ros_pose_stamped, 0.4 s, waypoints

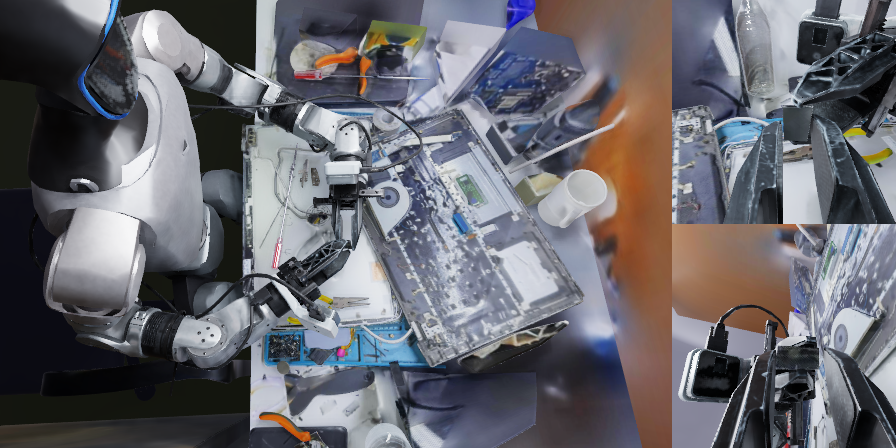R 240 -80 110, 83 56 0, 13 -20 -97, 24. L 247 -69 105, -7 -100 0, -99 7 -12, 12. Camera 222 -244 712, 2 32 -95, 100 -5 0
right_pose: {position: {x: 0.2400, y: -0.0802, z: 0.1096}, orientation: {x: -0.661, y: 0.253, z: -0.402, w: 0.581}}
right_gripper: {position: 0.0242}
left_pose: {position: {x: 0.2468, y: -0.0688, z: 0.1048}, orientation: {x: 0.449, y: -0.548, z: 0.511, w: 0.486}}
left_gripper: {position: 0.0124}

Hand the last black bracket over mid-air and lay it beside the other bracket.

right_pose: {position: {x: 0.2311, y: -0.0876, z: 0.1100}, orientation: {x: -0.673, y: 0.242, z: -0.404, w: 0.571}}
right_gripper: {position: 0.0335}
left_pose: {position: {x: 0.2468, y: -0.0688, z: 0.1048}, orientation: {x: 0.450, y: -0.548, z: 0.511, w: 0.486}}
left_gripper: {position: 0.0000}
